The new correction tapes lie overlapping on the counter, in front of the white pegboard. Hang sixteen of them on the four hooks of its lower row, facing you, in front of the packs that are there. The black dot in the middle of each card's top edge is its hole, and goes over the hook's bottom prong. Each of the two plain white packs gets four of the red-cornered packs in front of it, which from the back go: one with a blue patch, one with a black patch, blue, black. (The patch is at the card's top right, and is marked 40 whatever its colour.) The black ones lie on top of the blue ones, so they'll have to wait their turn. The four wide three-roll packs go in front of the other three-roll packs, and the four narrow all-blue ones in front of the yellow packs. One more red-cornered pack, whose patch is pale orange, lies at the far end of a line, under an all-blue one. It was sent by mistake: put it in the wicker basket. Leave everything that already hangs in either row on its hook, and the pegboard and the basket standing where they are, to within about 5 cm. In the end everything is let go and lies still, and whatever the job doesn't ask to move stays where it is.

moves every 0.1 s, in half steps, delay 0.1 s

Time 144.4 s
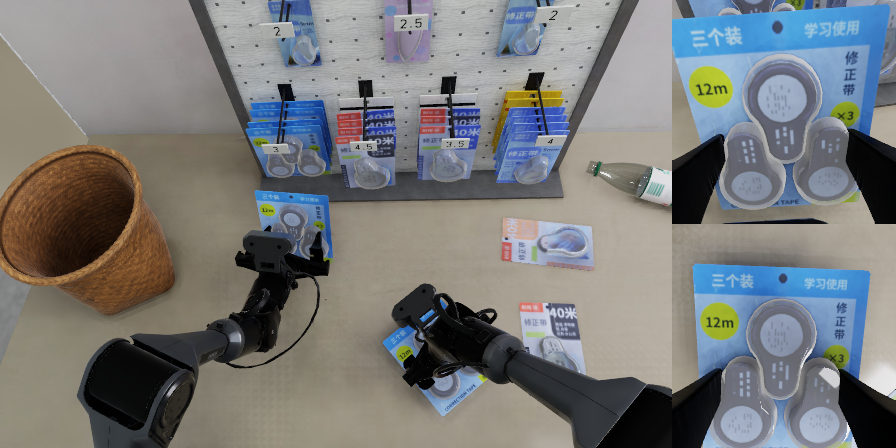C561 R520721309500599513582492556087 L457702365516533593599500484090

R481498435506526518490 L491418549535490499490
R479498446506520518490 L494428529524494495490
R477498456506516518490 L491440521519496496490
R481498473506508511490 L491452512515496495490
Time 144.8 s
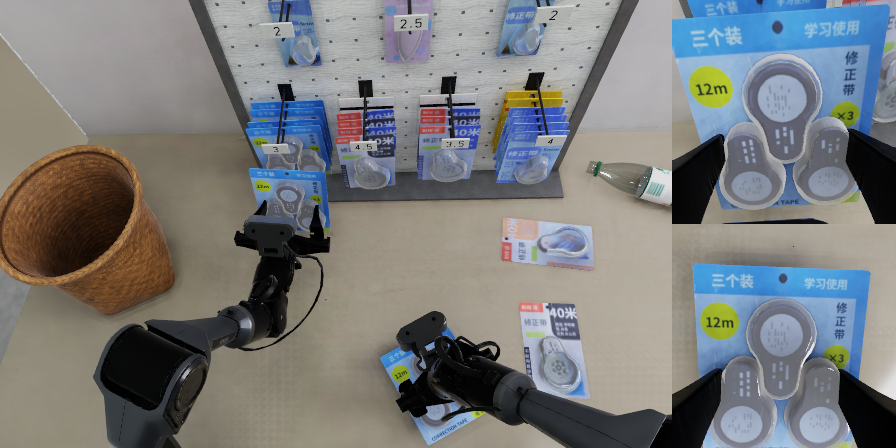C561 R517722298495599515590498543087 L457694373511519598599504488090

R488496489505504507490 L494458509513496497490
R494494499 L499460506513498497490
R500494502 L499462506513498497490
R500494500 L499462504511500496490
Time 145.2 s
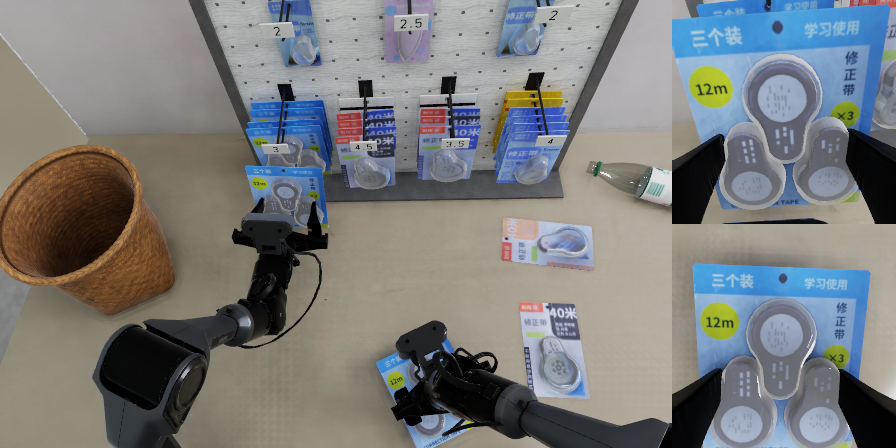C561 R515722296492598516592501540087 L456693374510518598599503489090

R500494500 L499464504511500496490
R500496500 L501470504509500498490
L499482504506500499490
L500490502
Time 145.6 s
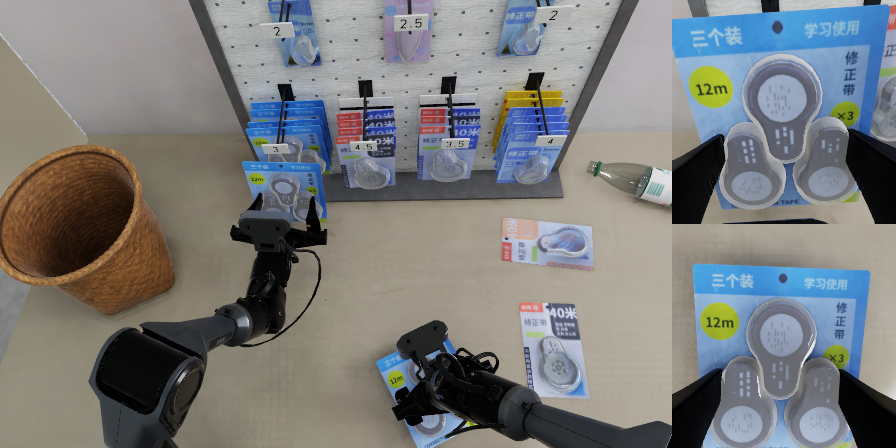C561 R515721296491598518591501541087 L456689374510514599599502490090

hold
hold
hold
hold
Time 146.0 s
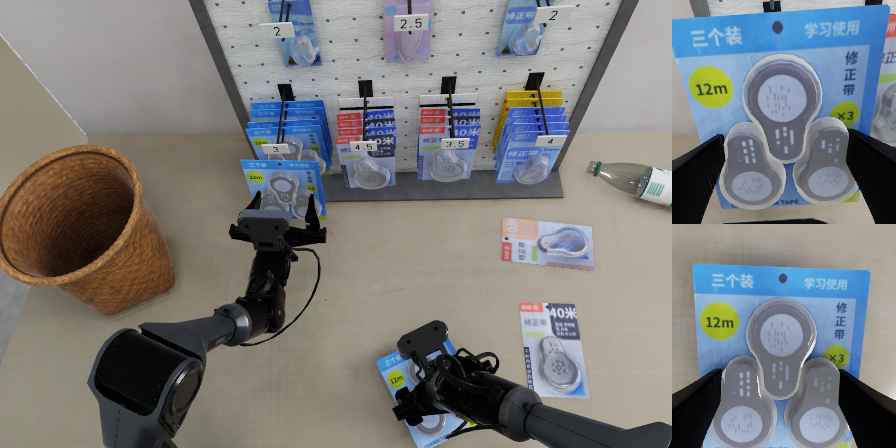C561 R515721296491598518591501541087 L456688374509513599599502490090

R500506500 L501502506500498500490
R500512502 L499502514
R500524502 L499504522
R500534500 L499512524500498500490
R502542498 L499522524
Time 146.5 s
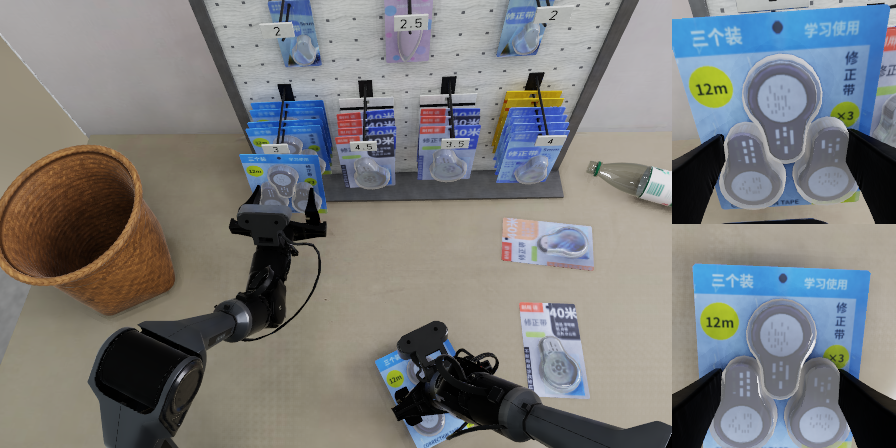C561 R515722296490598519591502541087 L456686377509510599600502491090

R502542498 L501524523
R502538498 L502522521498498502490
R500532500 L504522521
R502526498 L502524521
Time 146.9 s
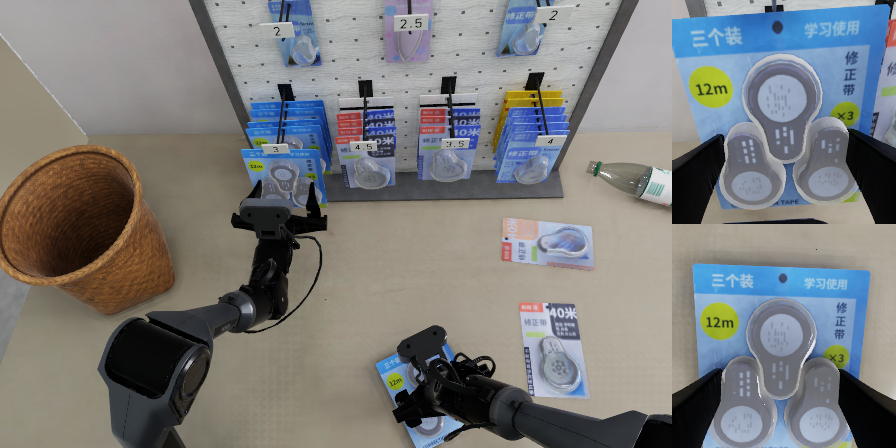C561 R515728296490598519591502541087 L456688380508510599600502491090

R502522498 L499524522498496500490
R502518498 L499520524
R502514498 L502516527500496498490
R504512499 L502512531
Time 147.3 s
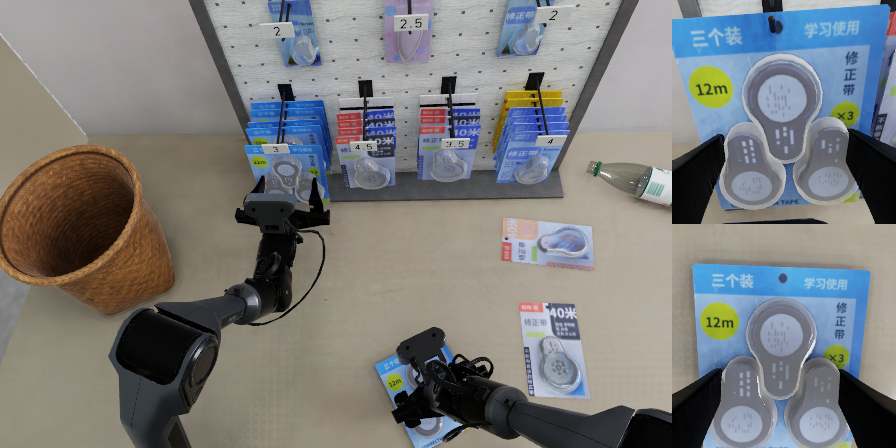C561 R515730296490598519591502541087 L457689384508510599600502492090

R505510497 L501514535501496496490
R505510497 L500512531
R504508499 L499512524500496498490
R502506498 L499512514
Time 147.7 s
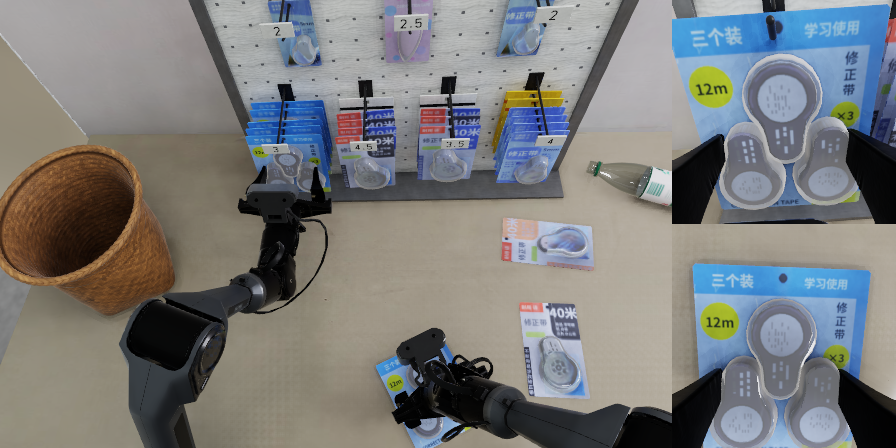C561 R515731296490598518591501541087 L457689389506507600600501493090

L498512508
L497512503
L497512503
L498512502
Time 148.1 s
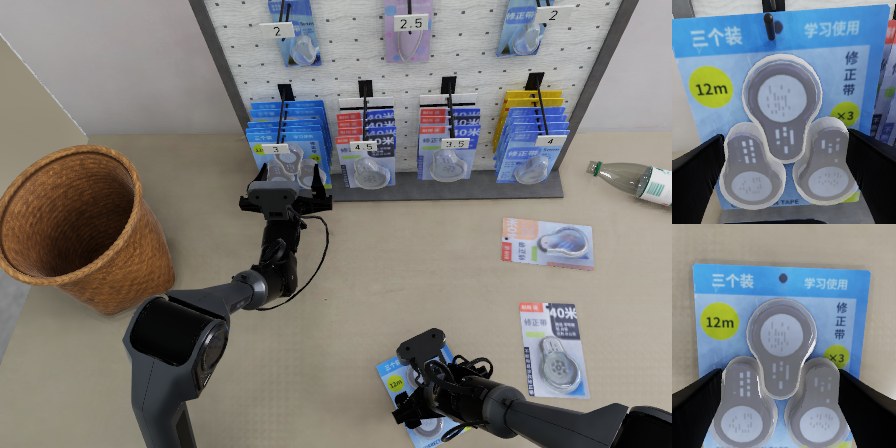C561 R515731296491598518591501541087 L457689390506506600600501494090

L498512502
L498512502
L500510500
L500506500
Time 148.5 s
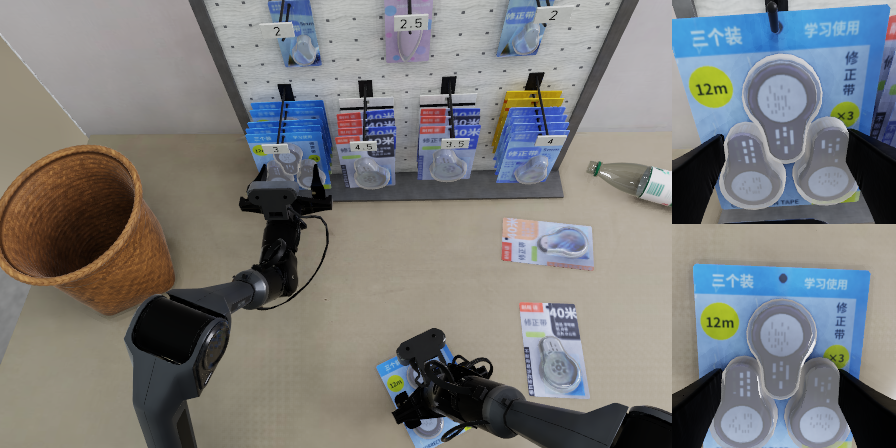C561 R515731296491598518591501541087 L457690391505507600600500495090

hold
hold
hold
R500500500498500500514 L500500498500502500514
R500498500498500500514 L500502498500502500512
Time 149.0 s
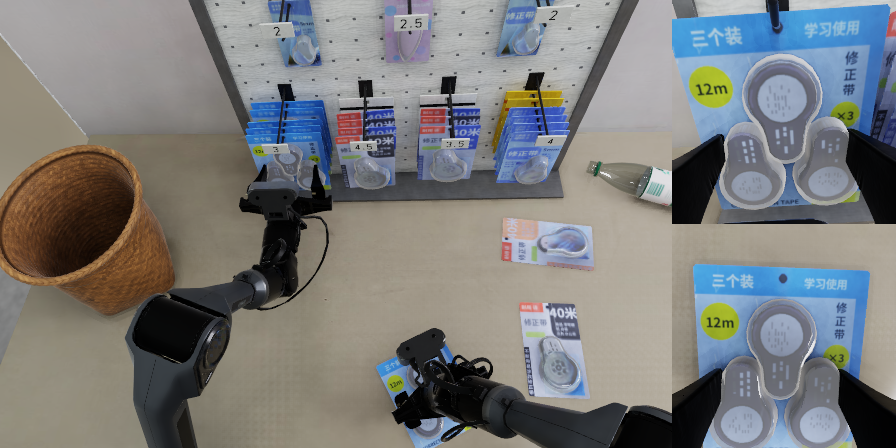C561 R515731296491598518591501541088 L457690391505507600600500495090

R500488500502500502512 L500502490498502502509
R500478498503500505500 L500502482
R498452500508502512500 L499504457493504503500
R493426503514502519500 L497502436491506504500
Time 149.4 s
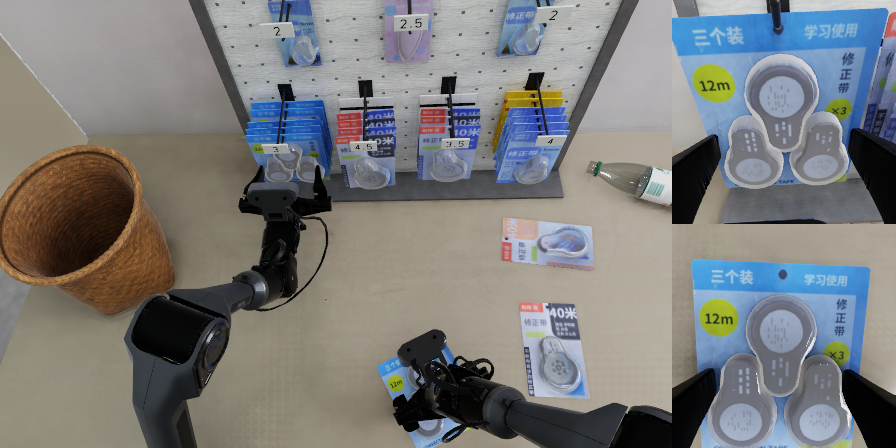C561 R515731296490598518591501541099 L456690390505508600600500495099

R508422518515498517488 L515508419482514496500
R528430531512494511488 L535516411474522488500
R553446546508490500494 L559528404460528477500
R568454554504488493500 L573540399451532471500
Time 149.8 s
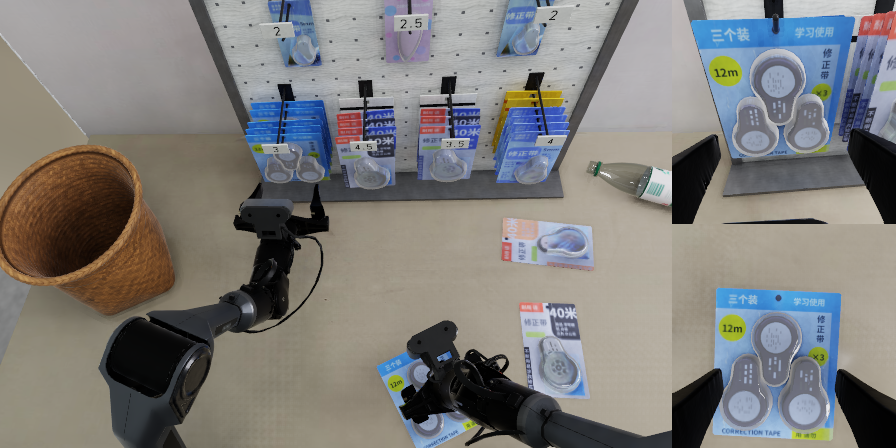C561 R517721299482595525590505543088 L458690378511515598599496489099

R580460564503484488500 L580546392443532469500
R583460571501480488500 L584550387439530469500
R583460579500476490500 L585550381433524469500
R586462584500474490500 L584550377431520471500
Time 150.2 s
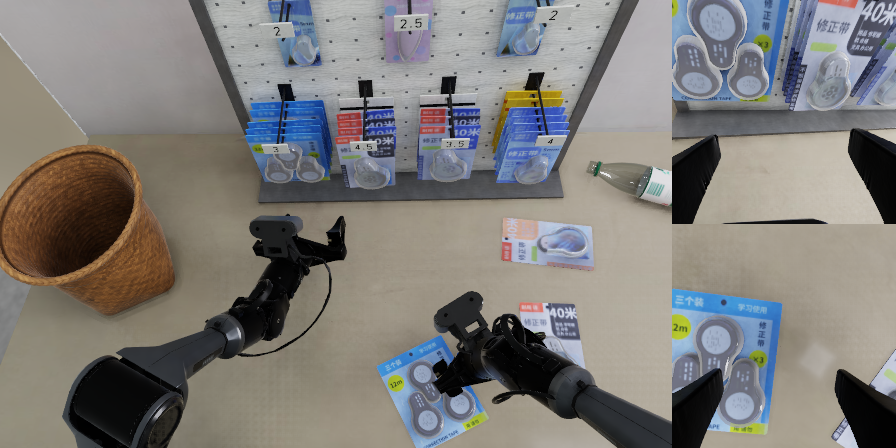C561 R531717309487596524586499551088 L470694362531538587594474478099

R590468585500470490500 L583548372427514476500
R592474585498466491500 L579546372427510480500
R592476585497464493500 L578540374425506486500
R594476586497462495500 L576532375427500488500
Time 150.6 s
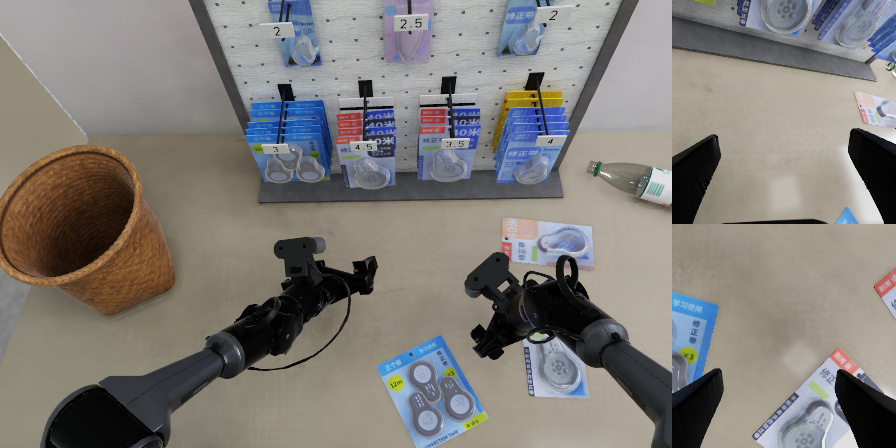C561 R546713323490597520577495564088 L484701343544562565587454485099

R594476588500458498500 L574528377429494495500
R592476587502456500500 L565526379434490504500
R590478585504454501500 L558526384440490514500
R588478584506454501500 L555532385440488520500
